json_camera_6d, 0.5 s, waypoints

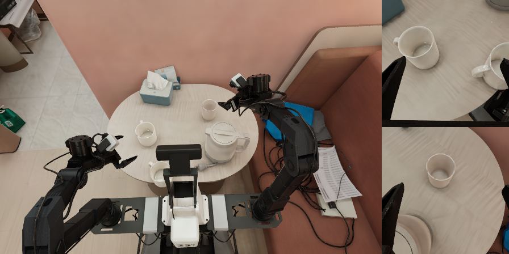R 167 -127 892, -45 -25 86, 79 -56 25, 101. L -245 80 821, 63 -28 72, 64 71 -29, 101. Camera 963, 0 -52 -86
{"right": {"position": [0.167, -0.127, 0.892], "rotation": [-0.423, -0.786, -0.451, 0.788, -0.565, 0.245], "gripper": 0.101}, "left": {"position": [-0.245, 0.080, 0.821], "rotation": [0.434, -0.645, -0.629, 0.641, 0.712, -0.287], "gripper": 0.101}}

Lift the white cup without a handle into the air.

{"right": {"position": [0.114, -0.137, 1.006], "rotation": [-0.513, -0.774, -0.371, 0.687, -0.629, 0.364], "gripper": 0.101}, "left": {"position": [-0.211, 0.043, 0.854], "rotation": [0.412, -0.595, -0.690, 0.376, 0.801, -0.466], "gripper": 0.101}}
